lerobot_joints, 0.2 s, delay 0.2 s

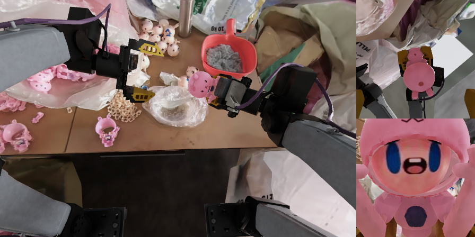R joints -11 76 32 11 -61 -70, 324 -131 168, 56 78 -27, 73 -30 62, 32. L joints -6 104 76 -45 72 -57, 343 20 202, -2 -95 -30, 63 -24 74, 92. Camera 56 -17 547, 43 -5 -90, -4 -100 4
{"right_j1.pos": -11.0, "right_j2.pos": 76.1, "right_j3.pos": 31.6, "right_j4.pos": 10.6, "right_j5.pos": -61.0, "right_j6.pos": -70.4, "right_grip.pos": 34, "left_j1.pos": -6.5, "left_j2.pos": 103.9, "left_j3.pos": 75.8, "left_j4.pos": -45.5, "left_j5.pos": 72.1, "left_j6.pos": -56.5, "left_grip.pos": 99}

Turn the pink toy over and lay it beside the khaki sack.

{"right_j1.pos": -21.7, "right_j2.pos": 79.0, "right_j3.pos": 47.4, "right_j4.pos": -36.1, "right_j5.pos": -60.2, "right_j6.pos": -98.4, "right_grip.pos": 23, "left_j1.pos": -5.7, "left_j2.pos": 104.2, "left_j3.pos": 76.1, "left_j4.pos": -46.8, "left_j5.pos": 72.2, "left_j6.pos": -56.2, "left_grip.pos": 100}
